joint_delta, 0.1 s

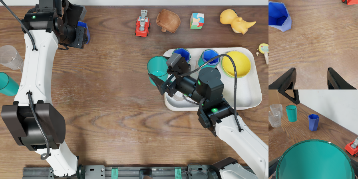R joints 23 73 35 22 -26 -9, 334 -35 240, 64 73 -25, 76 -65 4, 73. L joints 2 110 106 -62 14 14, 455 230 219, 40 -22 -89, -28 -95 12, 38. Camera 35 51 906, 32 -1 -95, -1 -100 1

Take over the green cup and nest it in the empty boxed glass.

R433464457507420485487 L513568562509456449500
